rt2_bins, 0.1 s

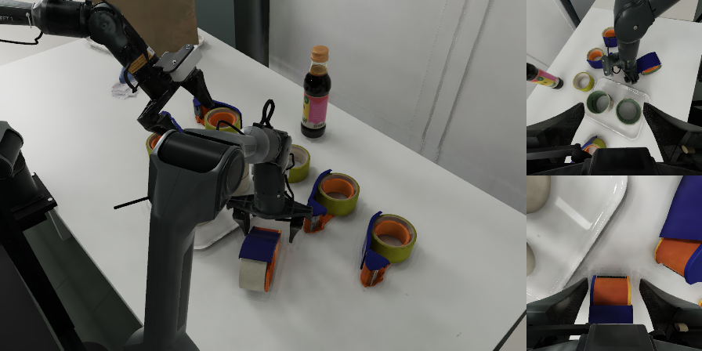R 333 -141 28, -2 -3 -100, 61 -79 1, 84. L 293 29 230, 36 -49 -80, -90 -41 -15, 99. Camera -74 -582 749, 48 54 -69, 75 -66 0

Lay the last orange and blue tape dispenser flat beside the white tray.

0 128 128 128 128 128 129 49 128 128 128 128 128 128 0
